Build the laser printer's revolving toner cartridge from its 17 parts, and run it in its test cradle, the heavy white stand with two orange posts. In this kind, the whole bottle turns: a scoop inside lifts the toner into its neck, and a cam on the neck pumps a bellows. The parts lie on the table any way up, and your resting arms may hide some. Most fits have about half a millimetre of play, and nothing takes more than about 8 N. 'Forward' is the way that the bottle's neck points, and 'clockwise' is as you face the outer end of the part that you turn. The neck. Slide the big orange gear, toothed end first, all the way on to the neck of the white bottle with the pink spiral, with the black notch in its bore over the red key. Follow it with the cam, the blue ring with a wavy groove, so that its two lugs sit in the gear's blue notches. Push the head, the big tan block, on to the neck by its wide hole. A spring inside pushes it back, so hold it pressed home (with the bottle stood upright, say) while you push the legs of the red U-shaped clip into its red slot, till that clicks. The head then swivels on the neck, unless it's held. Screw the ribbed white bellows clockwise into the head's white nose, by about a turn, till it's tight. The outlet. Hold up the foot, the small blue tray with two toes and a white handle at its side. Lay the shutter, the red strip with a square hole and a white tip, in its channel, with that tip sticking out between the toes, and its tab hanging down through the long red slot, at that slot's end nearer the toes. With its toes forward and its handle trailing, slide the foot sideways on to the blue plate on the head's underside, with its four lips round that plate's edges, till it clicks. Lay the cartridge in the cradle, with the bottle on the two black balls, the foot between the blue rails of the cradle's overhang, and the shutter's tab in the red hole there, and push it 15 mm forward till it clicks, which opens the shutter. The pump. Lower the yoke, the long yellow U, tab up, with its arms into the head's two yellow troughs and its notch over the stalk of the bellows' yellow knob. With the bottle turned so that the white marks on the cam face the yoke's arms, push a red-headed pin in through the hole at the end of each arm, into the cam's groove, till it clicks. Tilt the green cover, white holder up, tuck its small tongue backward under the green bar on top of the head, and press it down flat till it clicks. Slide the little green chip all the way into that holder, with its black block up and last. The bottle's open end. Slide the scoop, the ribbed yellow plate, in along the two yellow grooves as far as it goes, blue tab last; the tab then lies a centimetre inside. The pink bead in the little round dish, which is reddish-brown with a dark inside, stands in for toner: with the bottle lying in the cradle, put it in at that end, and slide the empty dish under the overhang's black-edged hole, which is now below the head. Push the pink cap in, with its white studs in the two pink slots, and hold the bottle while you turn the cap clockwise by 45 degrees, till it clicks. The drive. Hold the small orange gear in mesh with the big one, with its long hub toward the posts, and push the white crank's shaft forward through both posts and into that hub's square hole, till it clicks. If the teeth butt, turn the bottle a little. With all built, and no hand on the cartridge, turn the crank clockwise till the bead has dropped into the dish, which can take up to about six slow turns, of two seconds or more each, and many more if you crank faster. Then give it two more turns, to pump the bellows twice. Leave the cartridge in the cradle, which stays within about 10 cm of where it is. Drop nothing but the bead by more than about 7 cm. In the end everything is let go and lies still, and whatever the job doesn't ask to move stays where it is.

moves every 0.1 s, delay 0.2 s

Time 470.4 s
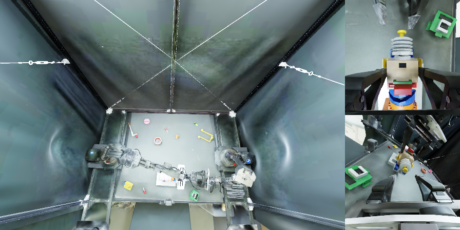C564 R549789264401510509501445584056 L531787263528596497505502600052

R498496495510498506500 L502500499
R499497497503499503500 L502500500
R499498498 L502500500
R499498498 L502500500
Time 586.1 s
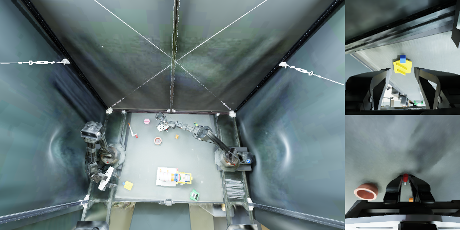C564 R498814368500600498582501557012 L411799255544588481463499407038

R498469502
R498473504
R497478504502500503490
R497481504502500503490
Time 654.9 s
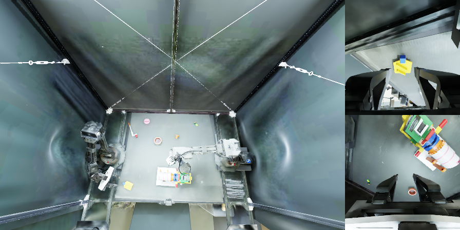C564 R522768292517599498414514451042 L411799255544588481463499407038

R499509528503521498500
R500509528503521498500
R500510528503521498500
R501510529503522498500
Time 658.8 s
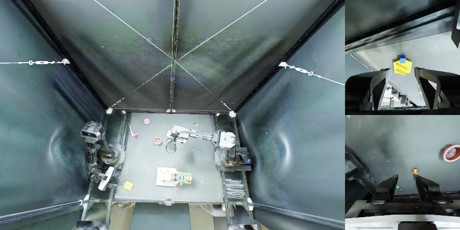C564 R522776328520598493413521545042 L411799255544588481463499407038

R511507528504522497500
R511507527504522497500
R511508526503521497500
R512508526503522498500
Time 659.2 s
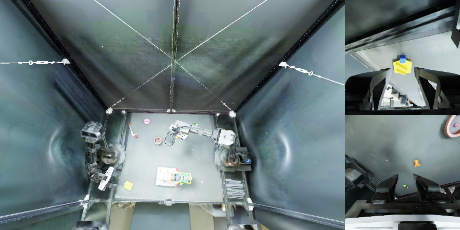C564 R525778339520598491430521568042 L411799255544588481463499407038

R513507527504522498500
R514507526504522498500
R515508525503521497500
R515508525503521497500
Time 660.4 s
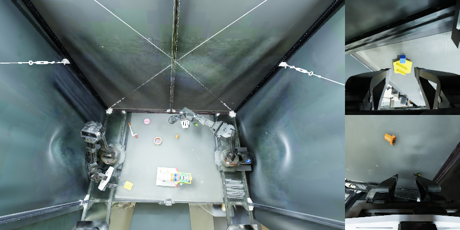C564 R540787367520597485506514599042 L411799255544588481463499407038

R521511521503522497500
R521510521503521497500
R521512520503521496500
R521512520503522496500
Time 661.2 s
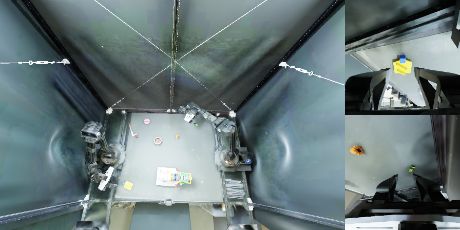C564 R555795382518597481558506581042 L411799255544588481463499407038

R510509507502508498500
R508509506502506499500
R508508505501505499500
R507507505501505499500
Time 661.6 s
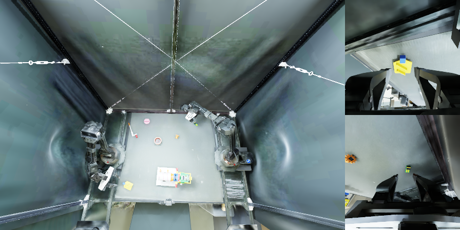C564 R559798385517597480568503573042 L411799255544588481463499407038

R507506505501505499500
R507507505501505499500
R507506504501504499500
R505504503501503499500
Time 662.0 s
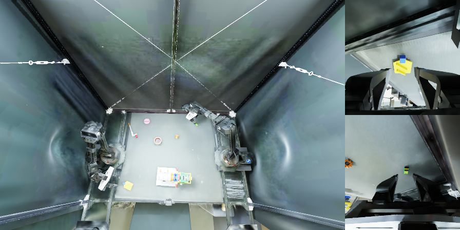C564 R561801386517596480572502569042 L411799255544588481463499407038

R503501502
R502500501
R503500501
R503500501
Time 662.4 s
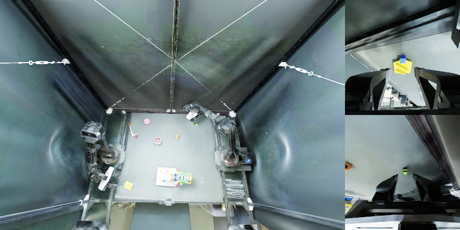C564 R562802387517596480574501567042 L411799255544588481463499407038

R502500502
R502499502
R502499502
R502499502
R502499502
R502499502
R502499502
R502499502
R502499501
R501499501
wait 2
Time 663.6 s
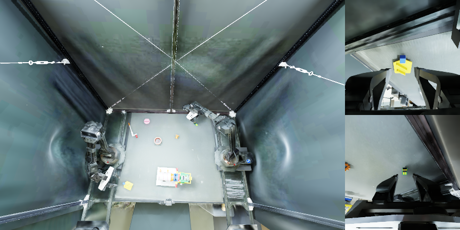C564 R562803387517596480574501567042 L411799255544588481463499407038

hold
R503508497500499499494
R504516495500498499494
R505518494499498499495
R504518495
R503516495
R503513496
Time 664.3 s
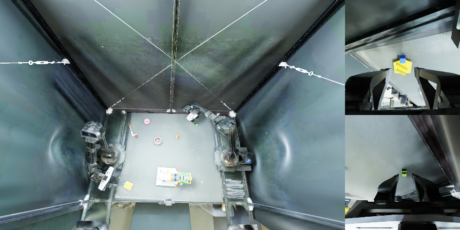C564 R564807386518596480574500567037 L411799255544588481463499407038

R502509497
R502508497
R502509497
R502510497
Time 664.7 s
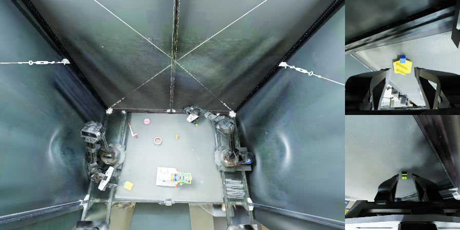C564 R565811385518596480574500567037 L411799255544588481463499407038

R502510497
R502508497
R502505498
R501503498
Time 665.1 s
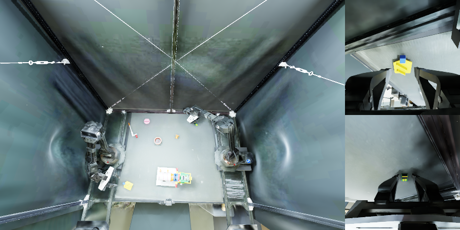C564 R565813385518596480574500567037 L411799255544588481463499407038

R501503498
R501502498
R501502498
R501501498
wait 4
R501502499
hold
hold
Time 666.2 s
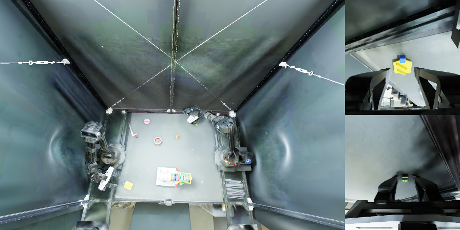C564 R565814384518596480574500568037 L411799255544588481463499407038

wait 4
R500501498500500500493
R501501496500500500493
R501501497
R500500498
hold
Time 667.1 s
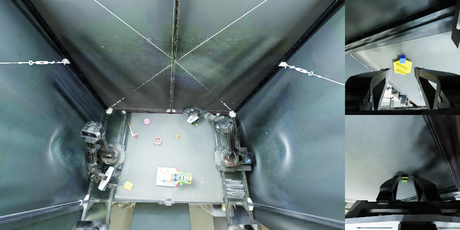C564 R566815384519596480573500568031 L411799255544588481463499407038

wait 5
R500500498500500500478
R500500498500500500478
R500500499500500500487
R500500499500500500491
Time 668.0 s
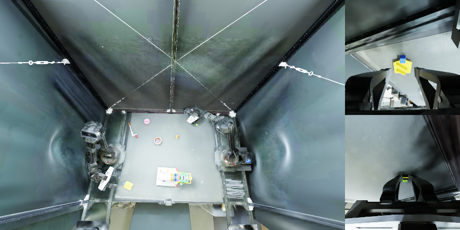C564 R566815384519596480573500568020 L411799255544588481463499407038

R500500498500500500491
R500500498500500500491
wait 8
R499484498
R499468499
R490451496501496500490
R480442496502492502490
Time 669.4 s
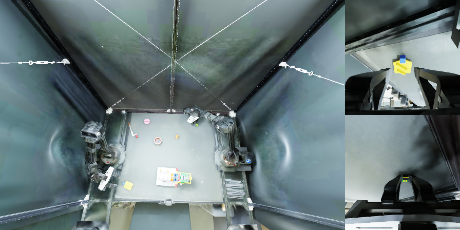C564 R567813383520596479573500568018 L411799255544588481463499407038

R465446487502484503490
R456453479502479503490
R455464475502479502490
R459469475502480502490
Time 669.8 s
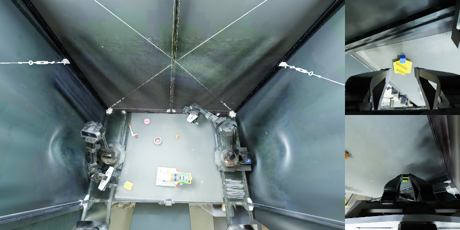C564 R561798380522596480565501576018 L411799255544588481463499407038

R467475480502484502490
R469476479502485503490
R469476477502484503490
R470477477502484503490
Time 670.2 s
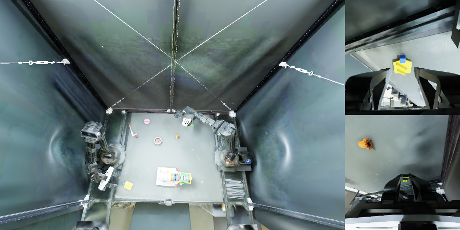C564 R548791371526595485546501589018 L411799255544588481463499407038

R470478474502484503490
R470478472502483503490
R473479474502485503490
R473480470502484503490
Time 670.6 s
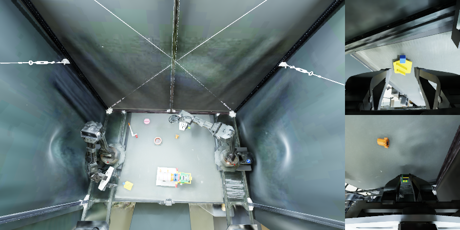C564 R539787362528596490529501596018 L411799255544588481463499407038

R473479469502483503490
R475479471502484503490
R476480467501484503490
R477481466501484504490
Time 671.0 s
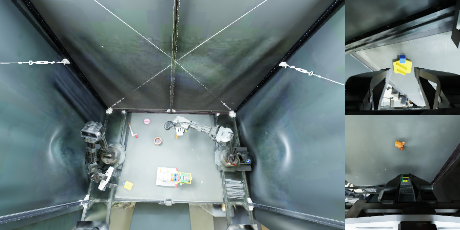C564 R531783352529596496510501600018 L411799255544588481463499407038

R478481468501485504490
R479481466501484503490
R480481463501483503490
R481483464501484503490
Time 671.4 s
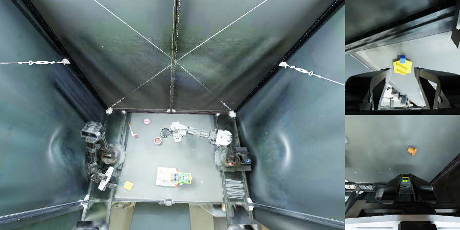C564 R525780341528596501491501600018 L411799255544588481463499407038

R483483463501484503490
R484483462501484503490
R485483464500485503490
R486484461500484503490
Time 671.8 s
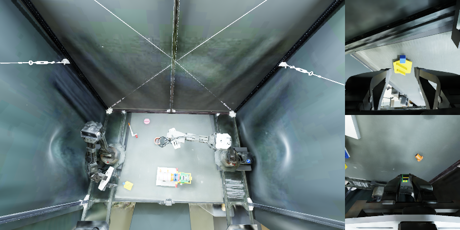C564 R520777329528596507472501596018 L411799255544588481463499407038

R487484459500484503490
R489485461500485503490
R490485459500484503490
R491486458500483503490
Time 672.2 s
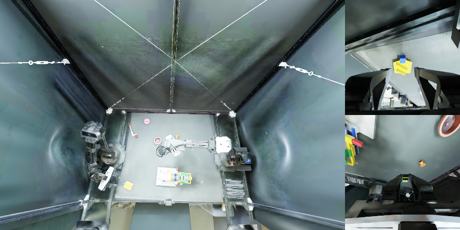C564 R516775316526596511455502589018 L411799255544588481463499407038

R492486460500484503490
R494487458500484503490
R496487457500484503490
R497488458500484503490
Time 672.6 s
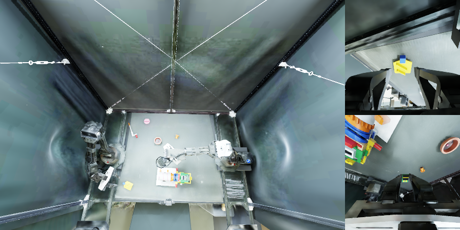C564 R514773302523596516439501579018 L411799255544588481463499407038

R499488457500484503490
R500488456500484503490
R500488458500484503490
R502489457499484502490
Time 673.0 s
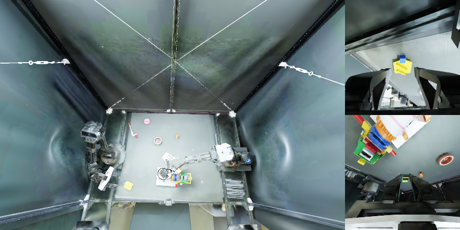C564 R514772288519596520425501566018 L411799255544588481463499407038

R504490457499484502490
R504492458499485502490
R506493456500484502490
R508495455500483502490
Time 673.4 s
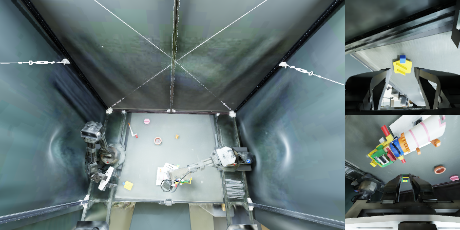C564 R516770274515596523414501551018 L411799255544588481463499407038

R509497458500484502490
R511500458499484502490
R513502458499484501490
R514504460500484501490
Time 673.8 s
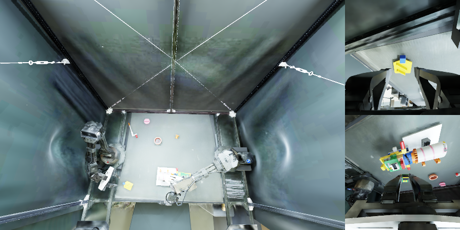C564 R519770260509596526406500534018 L411799255544588481463499407038

R515512465500486500490
R515517472500488500490
R513518479500491500490
R510515483500493500490
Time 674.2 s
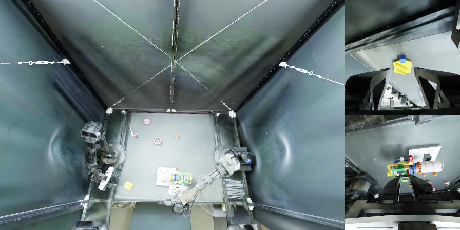C564 R523772248504596527401499517018 L411799255544588481463499407038

R509512485500494500490
R506508490500496500490
R505508495
R503508498
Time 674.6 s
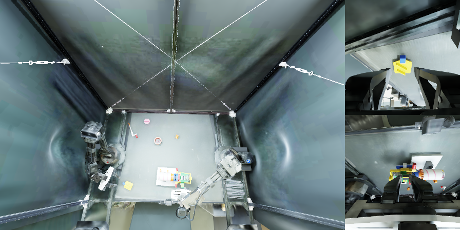C564 R526777243502596527400499510018 L411799255544588481463499407038

R502507500
R502507500
R502507500
R502506501
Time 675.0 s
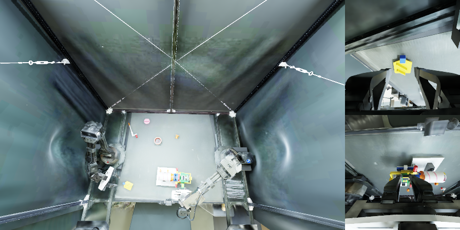C564 R527781243502596527400499509018 L411799255544588481463499407038

R501504501
hold
hold
hold
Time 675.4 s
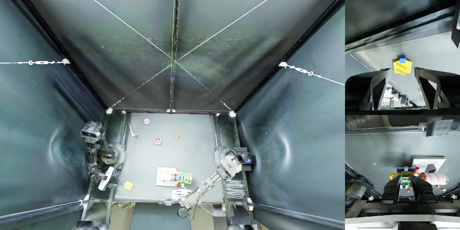C564 R527783244501596527400499508018 L411799255544588481463499407038

R501498499
R501498499
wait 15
R501500503
R501501506
R502501507
R501502509
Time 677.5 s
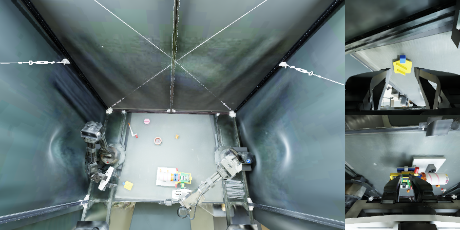C564 R528783244501596527400499508018 L411799255544588481463499407038

R500502511
R499502510
R499502507
R499502504
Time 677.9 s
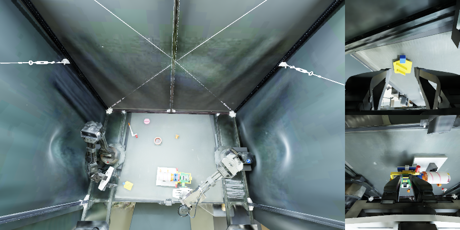C564 R528783246501596527400499508018 L411799255544588481463499407038

R500502503
R500502503
R499501503
R499501503
R499501503
R500501502
R500501502
R500501502
R499501503
R499502503
R500501502
R500501502
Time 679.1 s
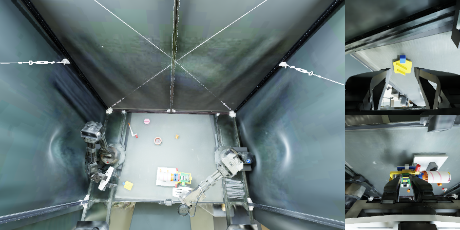C564 R528783246501596527400499508018 L411799255544588481463499407038

R500501502
R500501502
R500501502
R499501502
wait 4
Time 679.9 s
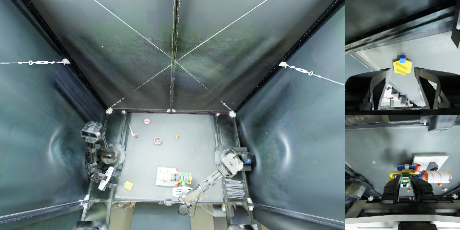C564 R528783247501596527400499508018 L411799255544588481463499407038

R500501502500499500490
R499502504
R499501505
R499499505
R500499505
R500499505
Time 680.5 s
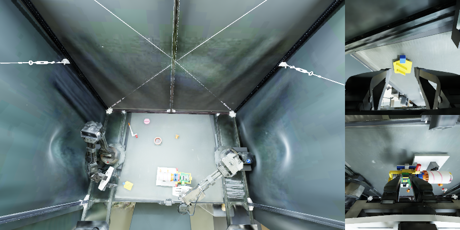C564 R528784248501596527400499507018 L411799255544588481463499407038

R500499503
hold
hold
hold
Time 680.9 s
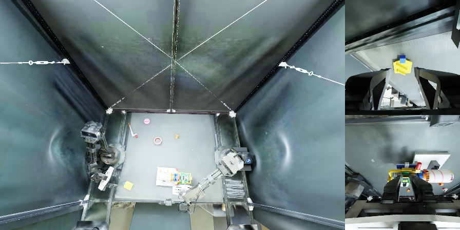C564 R528784250501596527400499507018 L411799255544588481463499407038

hold
R500499502
R500499504
R500499505
R500499506
R500499507
R500499507
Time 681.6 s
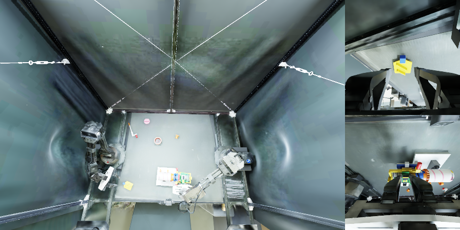C564 R528783250501596527400499507018 L411799255544588481463499407038

R499499505
R499499503
R499499502
hold
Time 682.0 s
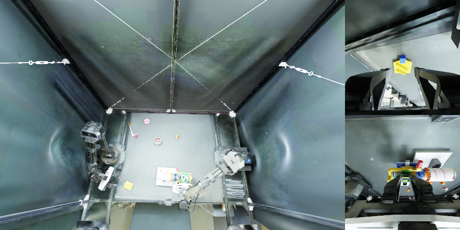C564 R528784252501596527400499507018 L411799255544588481463499407038

hold
R499499504
R500499507
R500498507
R500499507
R500499507
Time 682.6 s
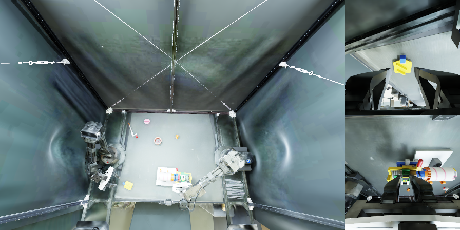C564 R528784253501596527400499507018 L411799255544588481463499407038

R500499507
R500499509
R499499511
R499499511
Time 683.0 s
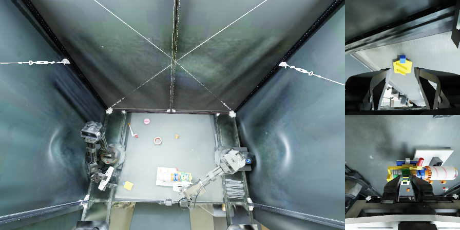C564 R529783254500597526400499506018 L411799255544588481463499407038

R499499510
R499499509
R499499509
R499499508
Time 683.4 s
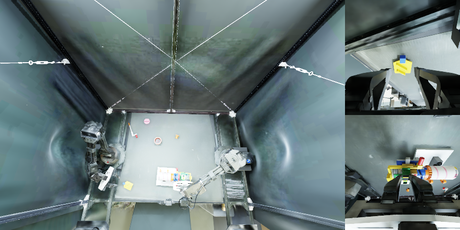C564 R529783255500597526400498505018 L411799255544588481463499407038

R499499507
R498499507
R499499507
R499499506
R499499509
R499498510
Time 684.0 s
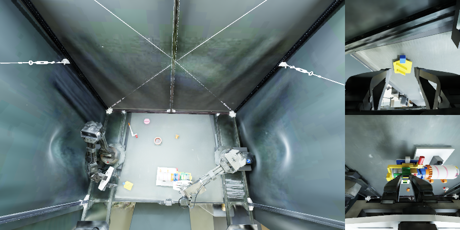C564 R529783256500597526400499506018 L411799255544588481463499407038

R499499510
R499499509
R499499509
R499499509
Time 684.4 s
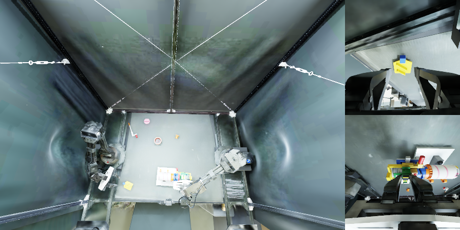C564 R529783256500597525400498506018 L411799255544588481463499407038

R499499509
R499499509
R499499509
R498499509
R498499509502501499514
R498499509502502499508
R499499508502502499505
R499500507
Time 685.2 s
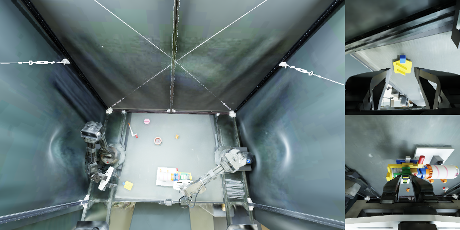C564 R529783256500597525400498505023 L411799255544588481463499407038

R498500508
R498500508
R499500504501501500506
R499501501500501500506
R499501499
R498502496
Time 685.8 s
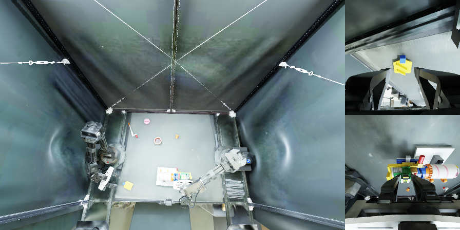C564 R529783257500597526400498505029 L411799255544588481463499407038

R500494490
R500488487
R500482484
R501480483
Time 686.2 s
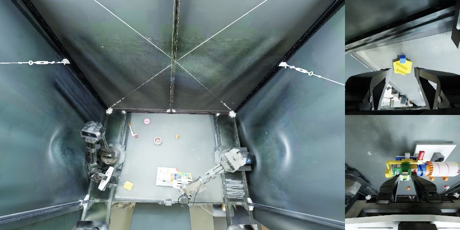C564 R528782259501596527400499507031 L411799255544588481463499407038

R501487484
R501493486498498501500
R501496488498498501500
R501497488498498501500
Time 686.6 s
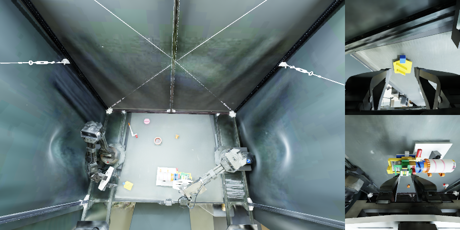C564 R528777258501596528400499508031 L411799255544588481463499407038

R501498488
R501499488
R501499488
R501499488
R500499490
